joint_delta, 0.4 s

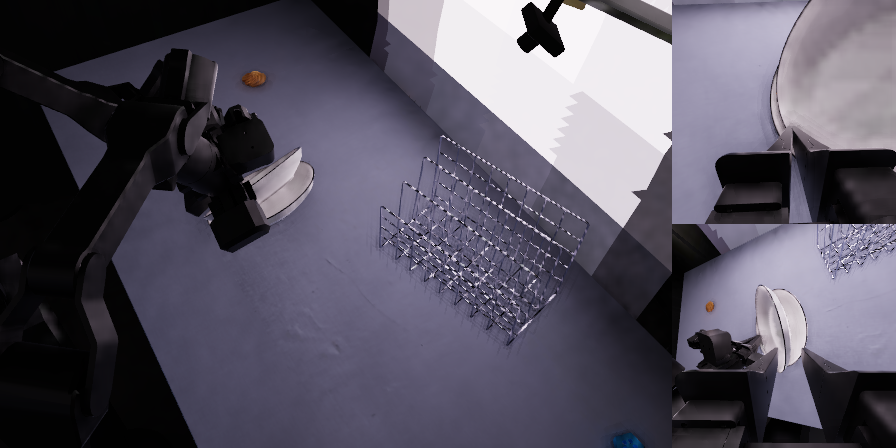R joints 49 118 110 -51 10 55, 363 117 157, 46 26 -85, -8 -94 -34, 26. L joints 9 100 47 1 23 20, 407 248 25, 62 -29 -73, -34 -94 8, 0. Camera 159 -441 791, 34 54 -77, 84 -54 0

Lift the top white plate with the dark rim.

R500540570450497474499 L498504504484494501500
